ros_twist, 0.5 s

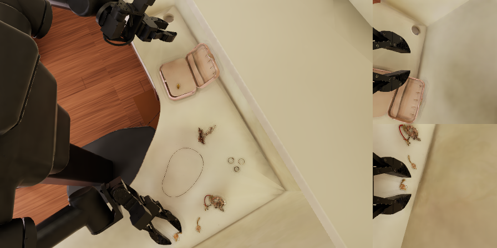R 265 -300 35, 57 -65 -50, -75 -66 0, 42. L 322 393 164, 60 37 -70, 53 -85 0, 44. Camera 323 -175 876, 3 28 -96, 99 -11 0

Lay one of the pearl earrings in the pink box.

right_twist: {linear: {x: 0.018, y: -0.012, z: -0.037}, angular: {x: 0.00, y: 0.01, z: -0.05}}
right_gripper: {position: 0.038}
left_twist: {linear: {x: 0.000, y: 0.000, z: 0.000}, angular: {x: 0.00, y: 0.00, z: 0.00}}
left_gripper: {position: 0.044}
